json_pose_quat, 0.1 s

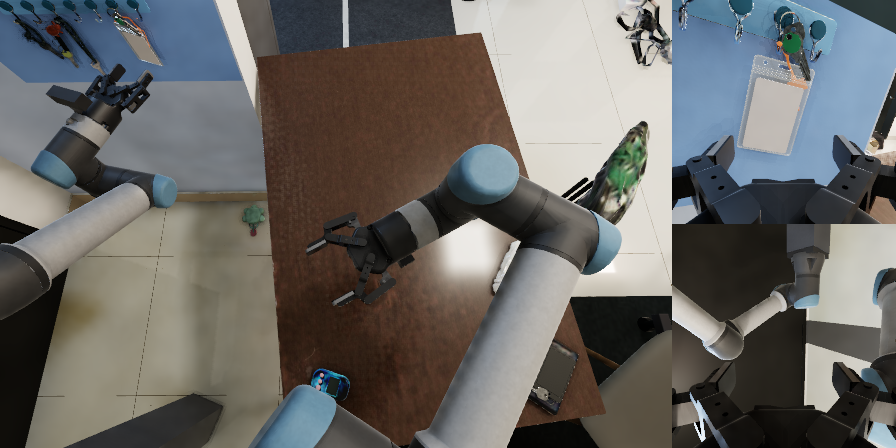R 583 -109 302, -75 66 -7, -66 -75 -1, 85. L 880 478 216, 100 -5 -1, -5 -98 21, 85. Camera 508 -160 846, 29 11 -95, 35 -94 0
{"right": {"position": [0.583, -0.109, 0.302], "rotation": [0.241, -0.686, 0.255, 0.637], "gripper": 0.085}, "left": {"position": [0.880, 0.478, 0.216], "rotation": [0.095, 0.708, 0.057, 0.697], "gripper": 0.085}}

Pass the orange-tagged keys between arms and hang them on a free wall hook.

{"right": {"rotation": [0.240, -0.686, 0.255, 0.637]}, "left": {"position": [0.833, 0.482, 0.221], "rotation": [0.095, 0.707, 0.057, 0.699]}}
